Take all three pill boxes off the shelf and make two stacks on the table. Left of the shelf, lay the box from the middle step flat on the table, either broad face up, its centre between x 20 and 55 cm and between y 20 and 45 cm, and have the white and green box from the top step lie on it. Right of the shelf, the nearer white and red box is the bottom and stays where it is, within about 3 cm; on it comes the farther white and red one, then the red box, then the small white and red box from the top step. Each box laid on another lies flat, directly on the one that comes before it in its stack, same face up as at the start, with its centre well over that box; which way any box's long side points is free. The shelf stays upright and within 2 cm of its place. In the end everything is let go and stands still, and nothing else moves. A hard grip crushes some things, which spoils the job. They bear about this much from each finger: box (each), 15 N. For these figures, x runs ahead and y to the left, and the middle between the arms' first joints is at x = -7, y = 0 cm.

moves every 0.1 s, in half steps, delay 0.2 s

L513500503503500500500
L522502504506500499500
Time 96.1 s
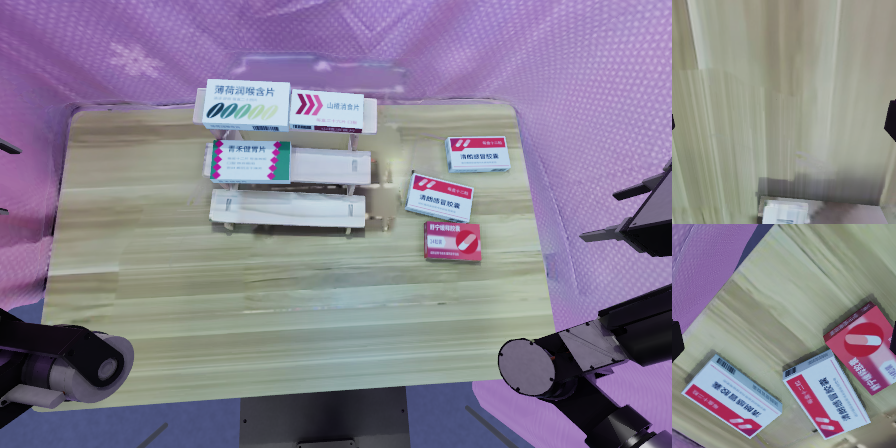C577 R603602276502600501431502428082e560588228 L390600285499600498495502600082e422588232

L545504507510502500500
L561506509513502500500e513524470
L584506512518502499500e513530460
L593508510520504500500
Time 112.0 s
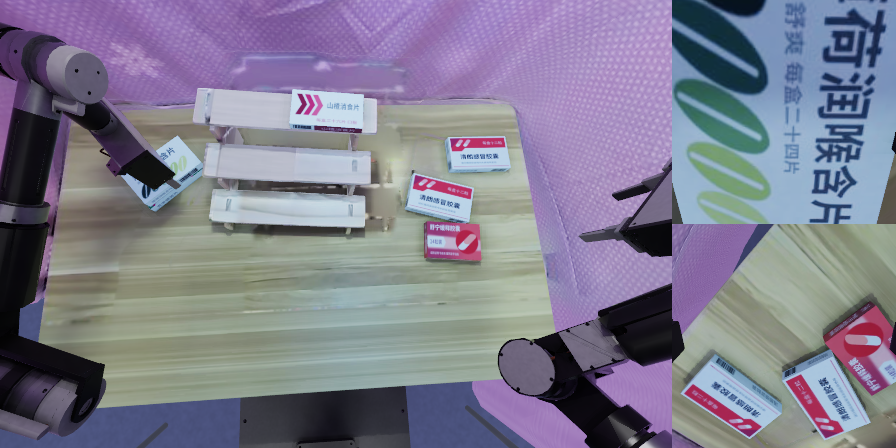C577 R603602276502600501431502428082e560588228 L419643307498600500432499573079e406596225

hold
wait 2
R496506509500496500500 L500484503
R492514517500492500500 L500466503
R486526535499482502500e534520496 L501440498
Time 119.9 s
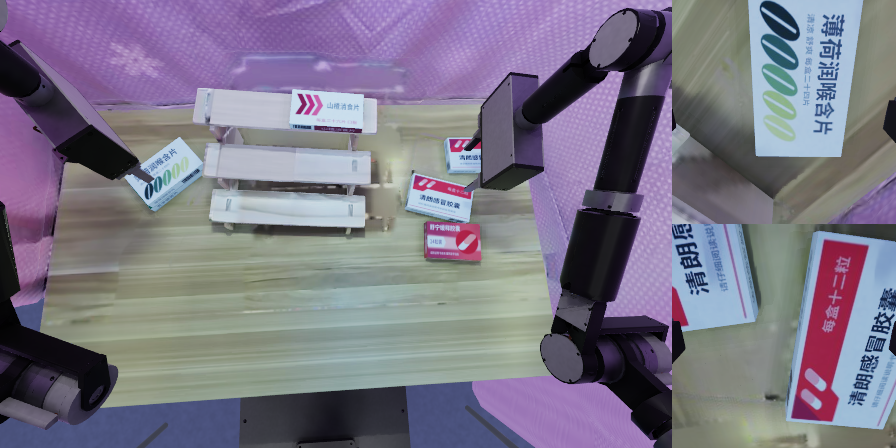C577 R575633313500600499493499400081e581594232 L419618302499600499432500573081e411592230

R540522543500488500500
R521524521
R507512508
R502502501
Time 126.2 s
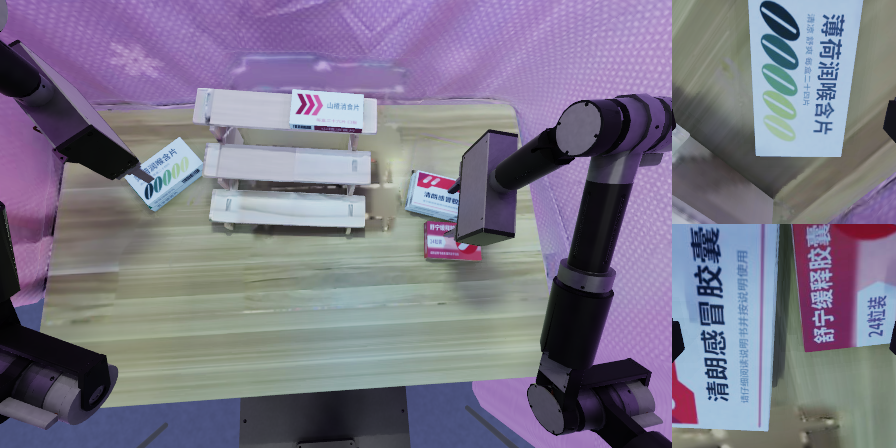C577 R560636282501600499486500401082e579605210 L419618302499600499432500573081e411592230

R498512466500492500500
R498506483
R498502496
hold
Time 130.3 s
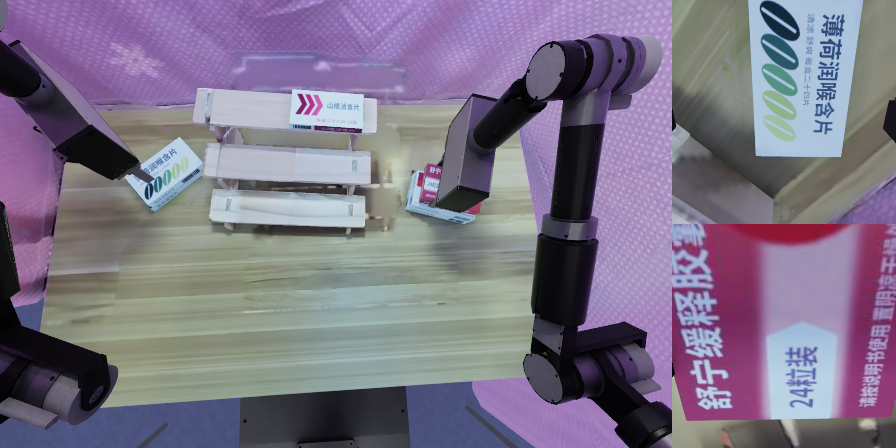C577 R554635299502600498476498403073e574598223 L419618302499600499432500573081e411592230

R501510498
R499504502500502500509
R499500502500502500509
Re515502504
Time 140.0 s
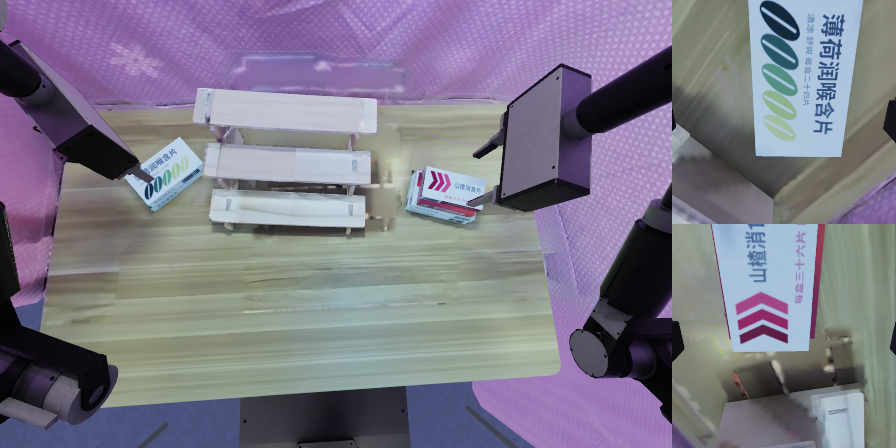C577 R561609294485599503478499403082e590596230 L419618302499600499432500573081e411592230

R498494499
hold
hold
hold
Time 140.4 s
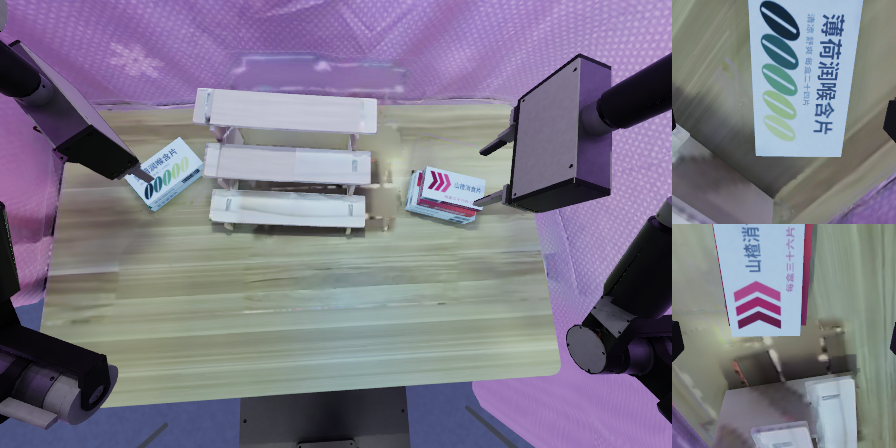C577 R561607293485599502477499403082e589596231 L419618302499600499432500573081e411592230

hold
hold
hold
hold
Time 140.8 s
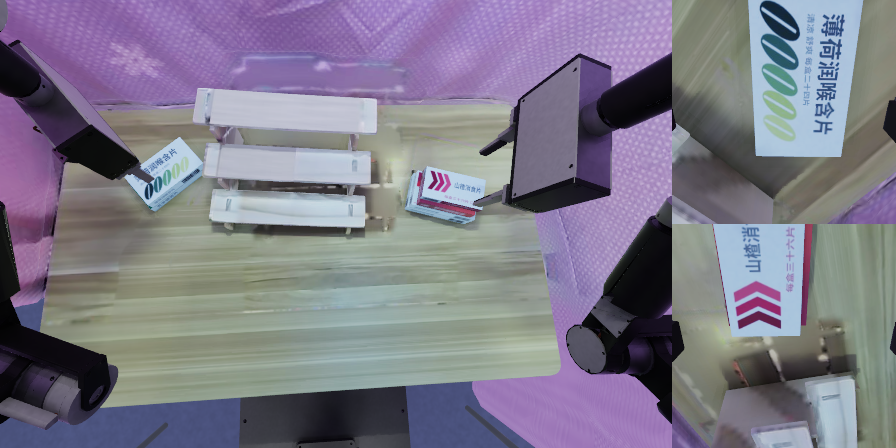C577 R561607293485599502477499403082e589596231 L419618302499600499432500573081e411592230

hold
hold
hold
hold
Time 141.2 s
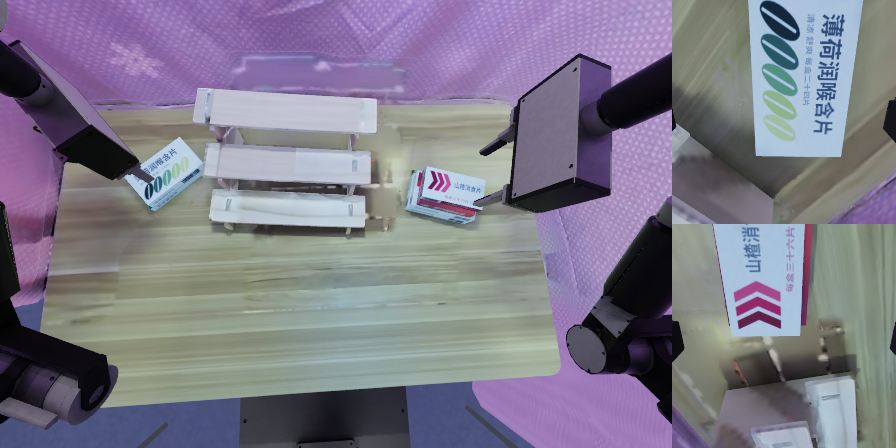C577 R561607293485599502477499403082e589596231 L419618302499600499432500573081e411592230

hold
hold
hold
hold
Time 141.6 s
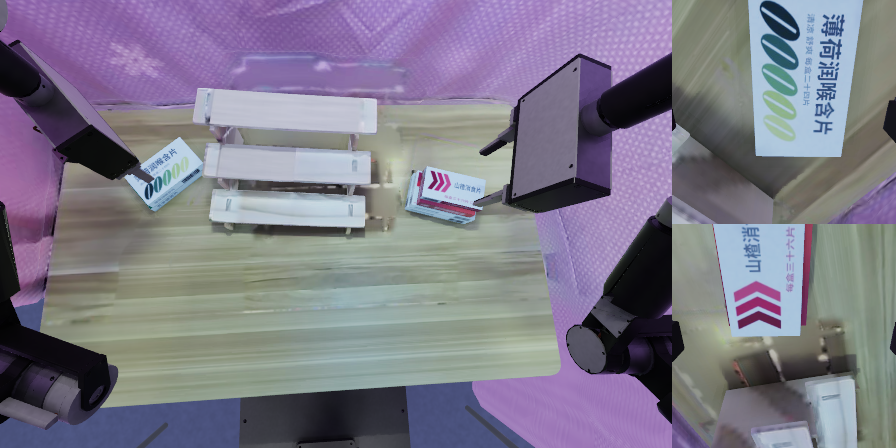C577 R561607293485599502477499403082e589596231 L419618302499600499432500573081e411592230

done
